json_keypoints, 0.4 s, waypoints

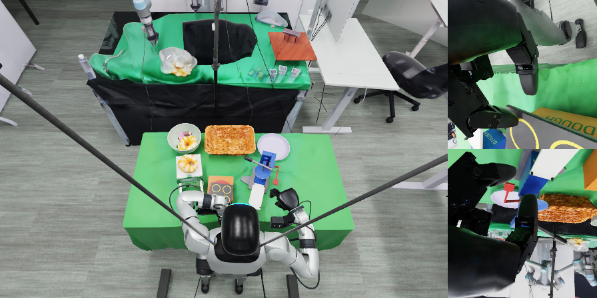R 223 -182 211, 33 27 -91, 70 57 42, 27, tips -3 70 125, 2 104 125, -40 49 63. L 214 40 96, 80 -8 -59, 59 -7 81, 31, tips -14 -67 123, -13 -107 122, -51 -47 58. Camera -164 47 1265, 53 1 -85, 3 -100 1
{"right": {"points": [184.0, -213.9, 319.3, 206.8, -195.4, 200.6, 239.9, -168.4, 220.5], "thumb": [-2.8, 69.9, 125.0], "index": [1.7, 104.3, 124.9], "middle": [-40.0, 49.4, 63.0]}, "left": {"points": [117.9, 49.7, 166.6, 229.2, 37.8, 116.4, 199.3, 41.3, 75.3], "thumb": [-13.6, -67.3, 123.2], "index": [-12.7, -107.4, 122.2], "middle": [-50.6, -47.3, 57.6]}}

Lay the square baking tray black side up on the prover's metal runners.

{"right": {"points": [184.2, -213.6, 319.6, 205.0, -197.0, 199.7, 242.1, -166.5, 222.0], "thumb": [-2.7, 70.3, 124.9], "index": [1.9, 103.6, 124.8]}, "left": {"points": [121.5, 47.5, 168.2, 235.5, 35.4, 122.5, 202.3, 38.8, 75.3], "index": [-12.4, -106.6, 122.0]}}
